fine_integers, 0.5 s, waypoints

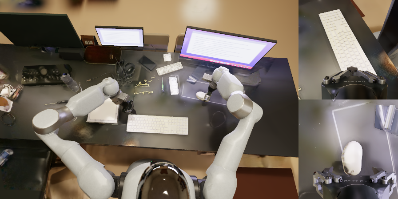R 599 -354 50, 0 0 -100, 92 -40 0, 102. L 407 146 134, -21 -46 -86, -91 42 0, 0. Camera 59 35 1282, 37 2 -93, 5 -100 -1
59868,-35387,4982,26254,17246,2,10180,40701,14639,13420,14406,-22490,3858,0

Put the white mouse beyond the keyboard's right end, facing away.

60420,-33954,2402,26967,16217,-25,9406,40717,14615,13419,14388,-22504,3865,0
